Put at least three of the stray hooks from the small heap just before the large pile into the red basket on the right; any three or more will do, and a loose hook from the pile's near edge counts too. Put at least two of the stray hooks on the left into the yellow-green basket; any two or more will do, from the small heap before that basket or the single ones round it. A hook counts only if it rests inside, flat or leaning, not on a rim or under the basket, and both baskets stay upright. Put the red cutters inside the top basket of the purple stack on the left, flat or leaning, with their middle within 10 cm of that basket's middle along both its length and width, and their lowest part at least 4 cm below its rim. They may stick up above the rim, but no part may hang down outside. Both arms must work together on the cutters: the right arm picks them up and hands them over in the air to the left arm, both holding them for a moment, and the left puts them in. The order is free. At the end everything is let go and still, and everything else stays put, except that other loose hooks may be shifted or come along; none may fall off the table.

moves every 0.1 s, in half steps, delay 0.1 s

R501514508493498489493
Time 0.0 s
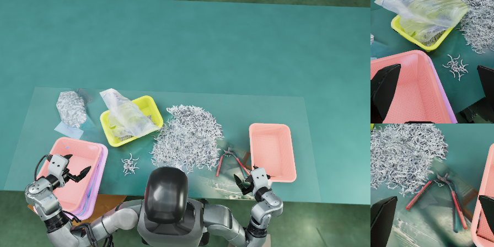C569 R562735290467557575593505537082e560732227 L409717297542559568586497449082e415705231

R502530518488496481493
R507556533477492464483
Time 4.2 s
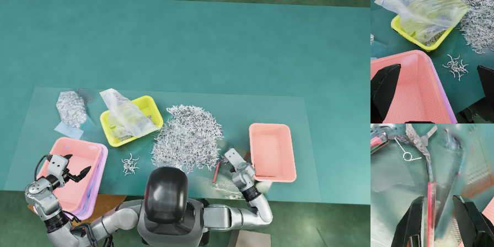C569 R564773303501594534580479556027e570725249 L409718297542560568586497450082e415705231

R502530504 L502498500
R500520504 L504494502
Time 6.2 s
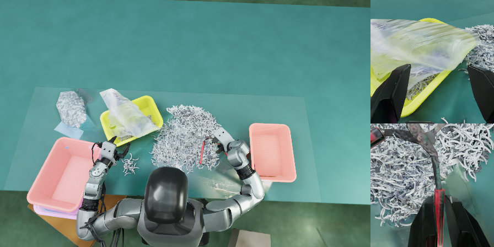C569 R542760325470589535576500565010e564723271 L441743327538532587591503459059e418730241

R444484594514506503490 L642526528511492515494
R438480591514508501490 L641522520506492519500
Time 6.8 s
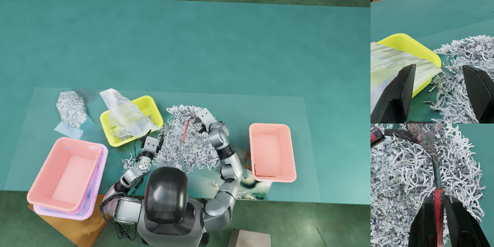C569 R524756348470583547580495560010e546722288 L477748336524527593594517471048e434746264

R464478551512508499490 L590512507506494521500
R475480536510504499490 L560506505507496517500
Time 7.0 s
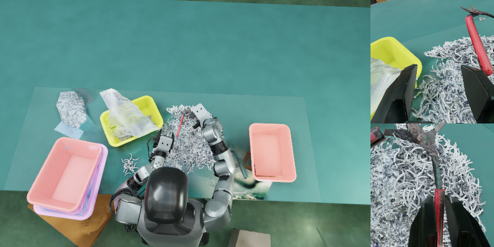C569 R520755353473582551582492556010e540721291 L486749337518528594594523476046e443749269

R480482520508498501490 L538498499505504508500
R477476516508494503490 L533494495504508502500
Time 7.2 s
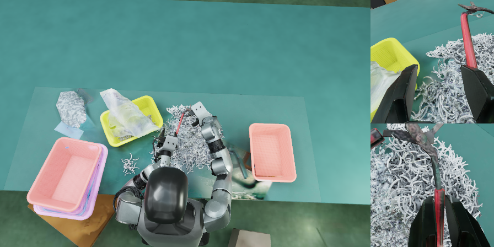C569 R520756355476582552584491553010e538720292 L488751339512528595594529480045e447750271

R473474514508492505490 L529488492504510498500
R473474512508492505490 L527486492504510496500
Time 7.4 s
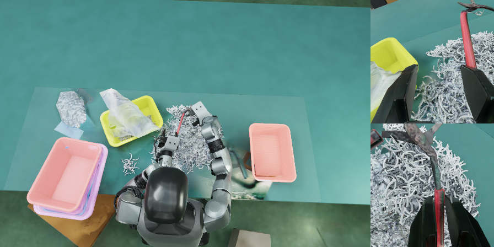C569 R521756356477582552585490553010e538720292 L488751339511528595593530480045e448750272

R471474510508492503490 L527486494504510496500
R473472510508492503490 L527486494504510496500
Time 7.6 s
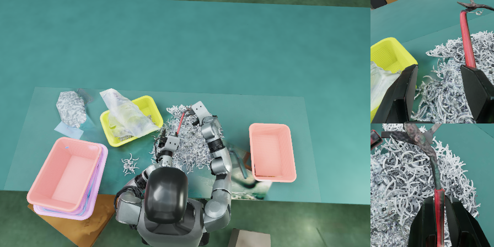C569 R521756356477582552585491553010e538720292 L488751339511528595593530480045e448750272

R473474510508492503490 L527486494502510496500
R471472510508492505490 L527484494504510496500
R471472510508492505490 L527484494504510496500
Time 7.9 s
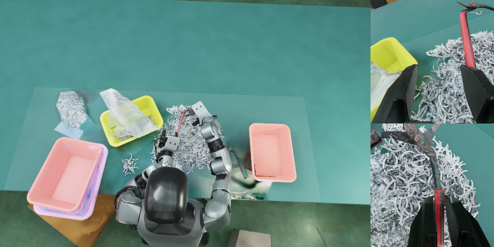C569 R521756356477582552585490552010e538720292 L488752339511528595593530480045e448750272

R471472510508492505490 L527484492504510496500
R471472510508492503490 L527484492504510496500
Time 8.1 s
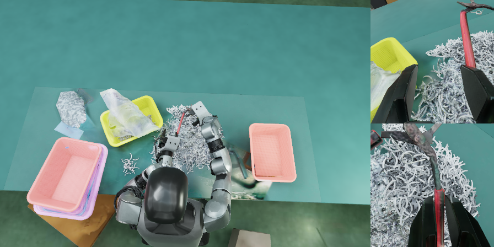C569 R521756356477582552585490552010e538720292 L488752339511528595593530480045e448750272

R473472510508492503490 L527484494504510496500
R475478508506492504490 L529486492502510494500
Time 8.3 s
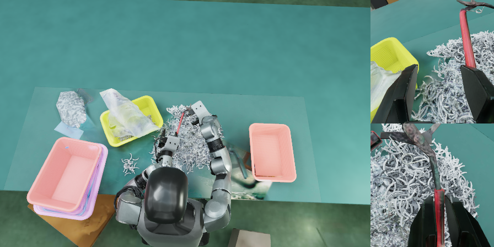C569 R520755356477582553584490552010e537719292 L488751339510528596593531481045e448750272

R477482506506492504490 L529486492502512494500
R477482506506492504490 L529486492502512494500
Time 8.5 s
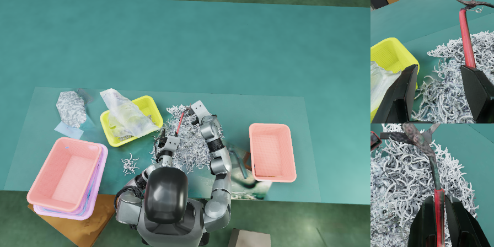C569 R520755356477582553584490553010e537719292 L488751339510528596593531481045e448750272

R478482504506492504490 L529486492502512496500
R478484504504492504490 L529486492502512496500
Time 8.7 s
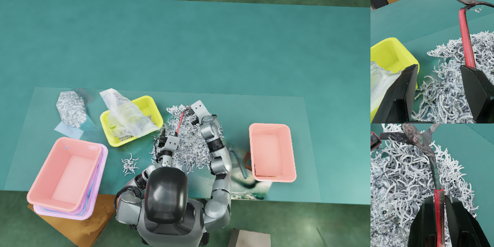C569 R520755356477581554584489553010e537719292 L488751339510528595593530481045e448750272

R478484504504492504490 L529486492502512496500
R480488502504494504490 L529486492502512494500
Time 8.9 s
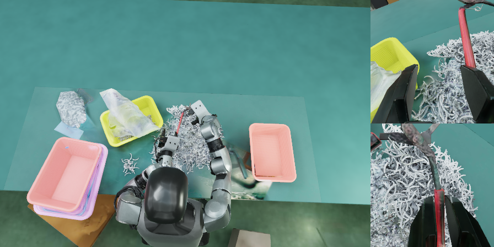C569 R520755357477581554584489553010e537719292 L488751339510528595593531481045e448750272

R480486504504494502490 L529486492504510494500
R478486504504494504490 L529484492504510494500
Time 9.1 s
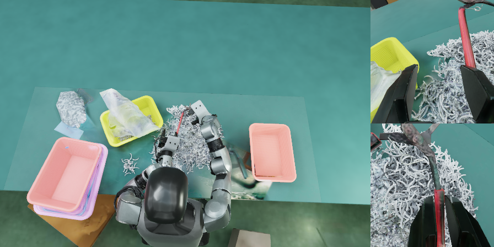C569 R520755357477581554584489553010e537719292 L488751339510528595593531481045e448750272

R480486502504494504490 L529484492504510494500
R480486502504494504490 L529486492502512494500
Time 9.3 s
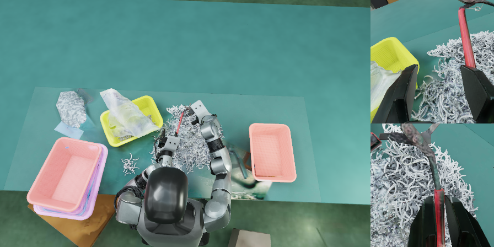C569 R520755357477581554584489553010e537719292 L488751339510528595593530481045e448750272

R480486502504494502490 L529486492502512494500
R480488502502494502490 L529486492502512496500
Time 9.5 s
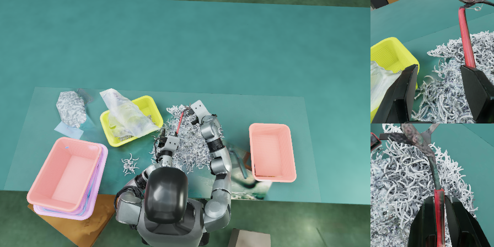C569 R520754357477581554584489553010e537719292 L488751339510528595593530481045e448750272

R480488502502494504490 L529486492502512496500
R480488502502494504490 L516482495502512496500
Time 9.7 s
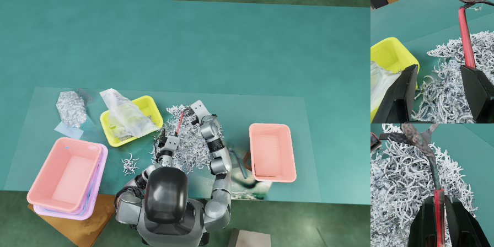C569 R520755357477581554584489553010e537719292 L488751339510528595593530481045e448750272

R480486504504492504490 L502476498504512494500
R480486504504492502490 L497472490504510494500
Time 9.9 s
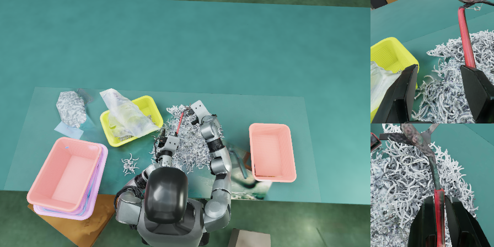C569 R520755356476581554584490553010e537719292 L488751339512529595593530480045e447750272

R484486505504494502490 L493470483504506494500
R490490503 L508472475504506496500
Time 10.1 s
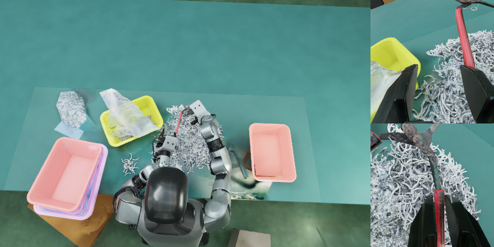C569 R518754357474580554583490555010e537719292 L486750337514529595593529477045e445749271

R492490503 L519476469506504499500
R492490503 L532484473506504499505
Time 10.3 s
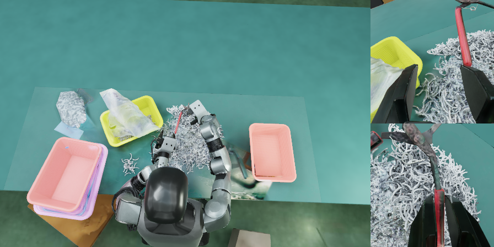C569 R518754357474580554583490555010e537719292 L486750336513529595593529478045e445750270

R492492503 L540488475506506497505
R494492503 L533488487506504499500
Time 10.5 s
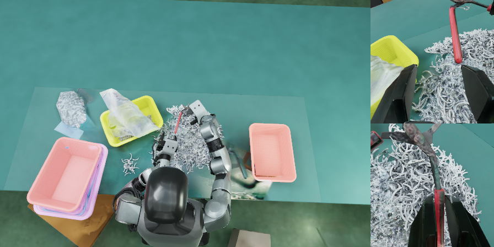C569 R518754357474580553583491555010e537719292 L488750334514529595593529477047e446750269

R494490503 L527488492506504499500
R494490503 L520488496506504499500
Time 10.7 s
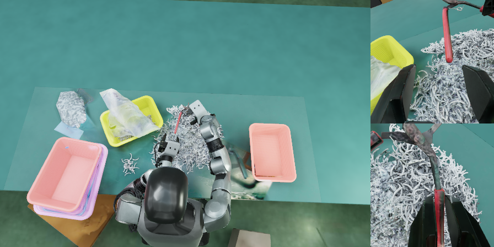C569 R518754357474580554583491555010e537719292 L490750332515529594593528477049e448751269

R496490504 L514486497506504500500
R496492504 L512482499506504499500
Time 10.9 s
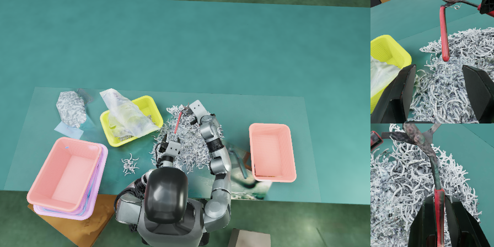C569 R518754357474580554583491555010e537719292 L491751332515530594593529477049e448751269

R496492504 L512482499506502499500
R496490504 L512482499506504499500
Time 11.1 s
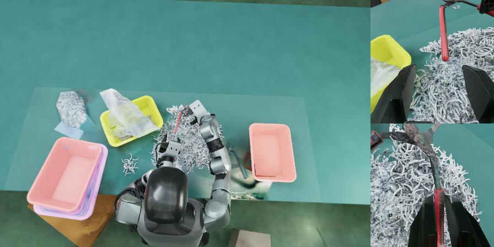C569 R518754357474580554583491555010e537719292 L491751332515530594593529477049e448751269

R496492502 L512482499506504499500
R496492502 L510482499506504499500
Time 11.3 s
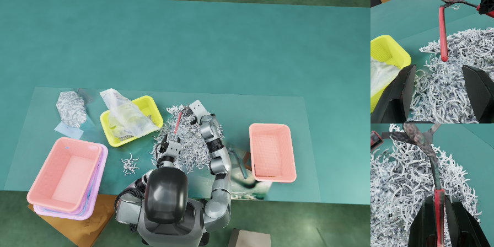C569 R518754357474580554583490555010e537719292 L491751332515530594593529477049e448751269

R496492502 L510482499506504499500
R496492502 L510482499506504499500
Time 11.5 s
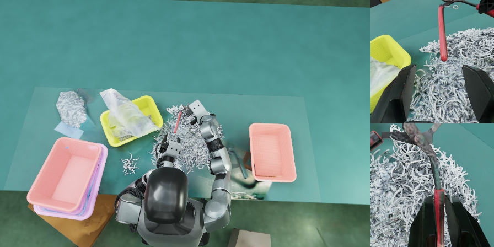C569 R517754357474580554583490555010e537719292 L491751332514530594593529477049e448751269

R496494502 L512482499506504497500
R498494502 L512482499506504497500
R496494502 L512482501506504497500
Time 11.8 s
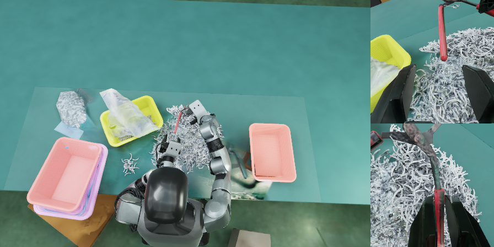C569 R517754357474580554583490555010e537719292 L491751332515530594593529477049e448751269

R496494502 L510482499506504499500
R498494502 L510482499506504499500
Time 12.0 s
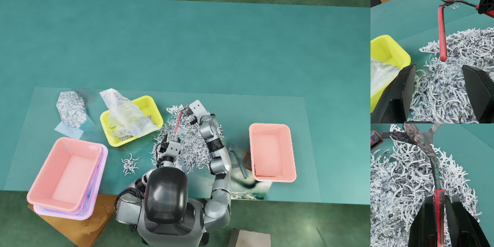C569 R517754357474580554583490555010e537719292 L491751332515530594593529476049e448751269

R496494502 L510482499506504499500
R496494502 L510482499508504499500
R498494502 L510482499506504499500
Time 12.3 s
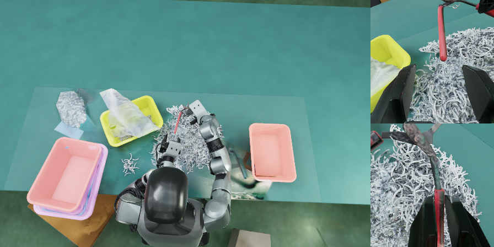C569 R517754357474580554583490555010e537719292 L491751332515530594593529476049e448751269

R496494502 L512482499508504497500
R496494502 L510482499506504499500
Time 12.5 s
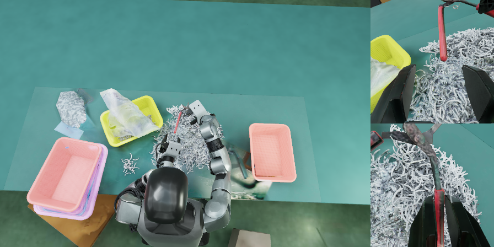C569 R517754357474580554583490555010e537719292 L491751332515530594593529476049e448751269

R496494502 L512482499506504497500
R496494502 L510484499506502499500
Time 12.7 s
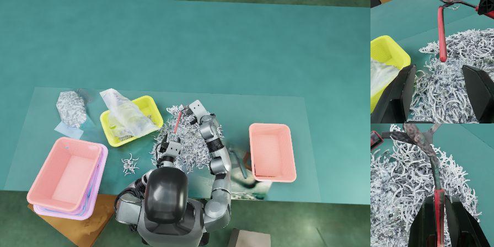C569 R517754357474580554583490555010e537719292 L491751332515529594593529477049e448751269

R496494502 L510482501506502499500
R496494502 L510482501506502499500
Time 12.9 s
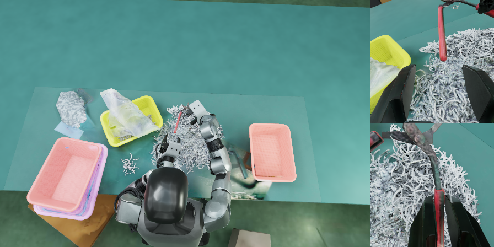C569 R517754357474580554583490555010e537719292 L491751332515529594593529477049e448751269

R496494502 L510482499506504499500
R496494502 L510482499506504499500
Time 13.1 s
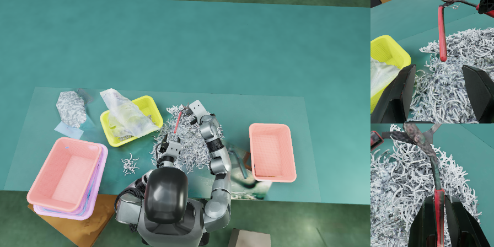C569 R517754357474580554583490555010e537719292 L491751332514530594593529477049e448751269

R496494502 L510482499506504499500
R498494502 L520482524504502502493
R498496502 L530480549503502506493
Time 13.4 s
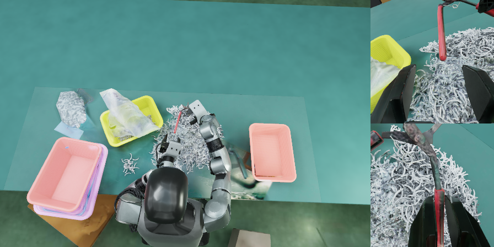C569 R517753357473580554583490555010e537719292 L491751333514529595593529477048e449751270

R498496502 L538488573501502510489
R500496502 L537498583497502512492
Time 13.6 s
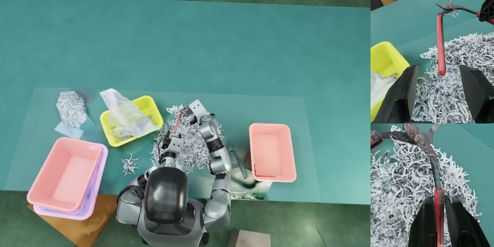C569 R517753357473580554583490555010e537719292 L494749339513530595592532477040e453749275

L529502565500502506495
L518500544
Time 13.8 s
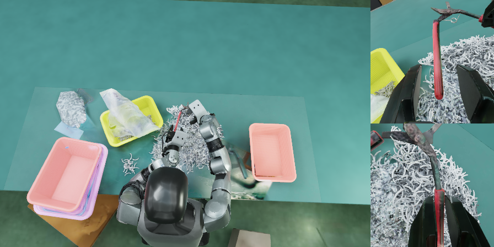C569 R517753357473580554583490555010e537719292 L497751346512533594591534476036e455747279

L510492519506502499464
L511480511508502499464
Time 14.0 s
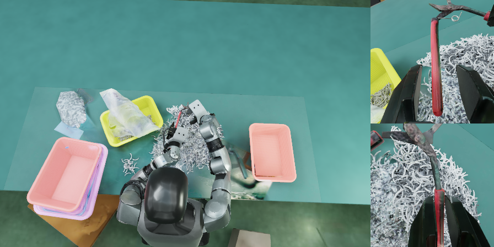C569 R517753357473580554583490555010e537719292 L496753348511534593591534476022e456746280

L512476505508504499478
L518478500506506499491
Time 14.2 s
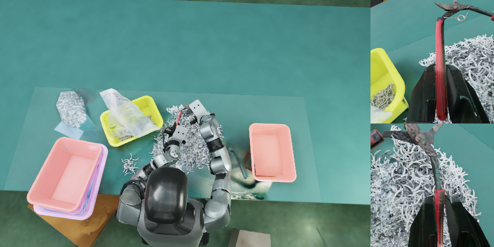C569 R517753357473580554583490555009e537719292 L495753349510533594591534478009e456746281

L518478500506506499491
L518478500506506499491
L518478500506506499491
L518478500506506499491
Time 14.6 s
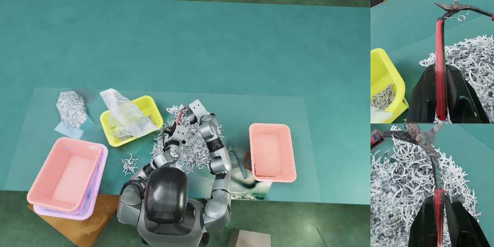C569 R517753357473580554583490555010e537719292 L495752349510533594591535478009e456746281

L518482498506506499491
L518484498506506499491
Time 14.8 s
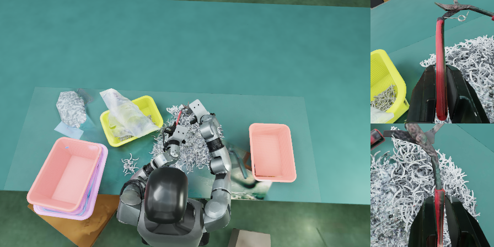C569 R517753357473580554583490555009e537719293 L495752349510533594591535478009e456746281

L516486497504506496491
L516486497504506496491
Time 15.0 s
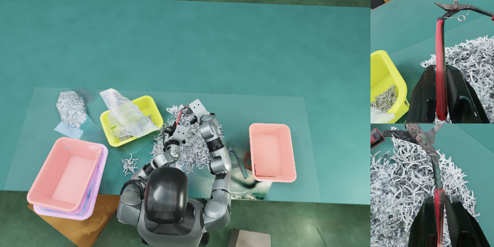C569 R517753357473580554583490555009e537719293 L495752349509532594591536479009e456746281

R498502498500500500531 L516486497504506496491
R498502498500500500531 L516486497504506496491
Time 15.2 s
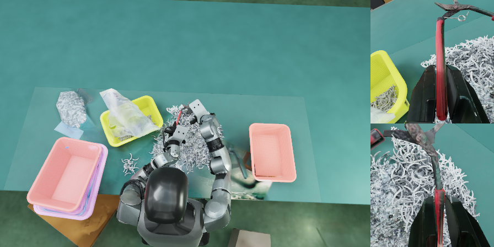C569 R517753357473580554583490555013e537719293 L496752349510532594591536478009e456746281

R500502498498500500523 L510488501
R504504496 L498492504
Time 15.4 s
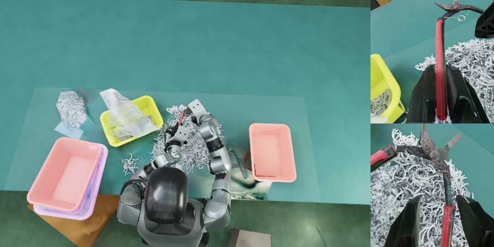C569 R516752357473579555582489556037e537719293 L498751348514532594590535475009e456746281

R506506497 L498492504
R506504499 L496492504
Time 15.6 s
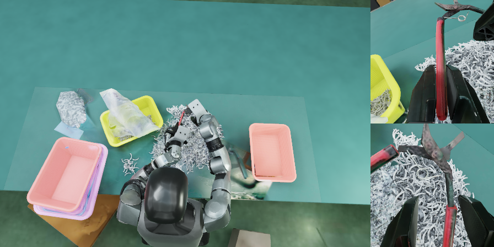C569 R516752357473579555582490556039e537718293 L498751348514532594590535475009e456745281

R506504499 L496494504
R513492493500502500500 L496494504
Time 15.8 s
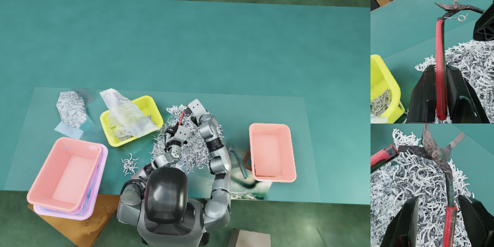C569 R516752357473579554582490556039e537718293 L498751348514532594590535475009e456745281

R519480488502502502500 L496494504
R527462470503500506500 L496494504
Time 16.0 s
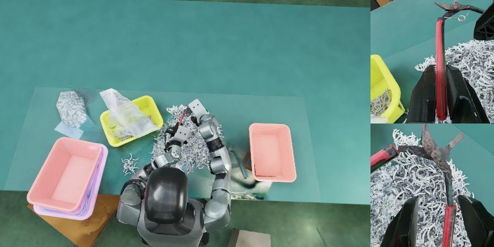C569 R517750357472578555582489556039e538719292 L498751348514532594590535475009e456745281

R534454457503498508500 L496494504
R523470440501486510500 L470490496502496494491
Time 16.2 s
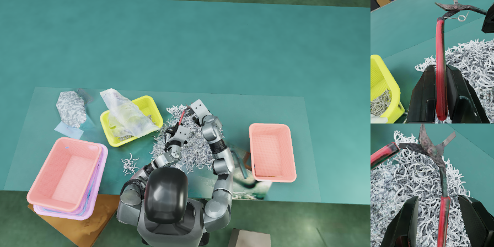C569 R519748355471578556582490557039e541719291 L498751348514531594590534475009e456746281

R508492426499474512500 L447488486501496490491
R495512419495466512500 L404484470500496482491
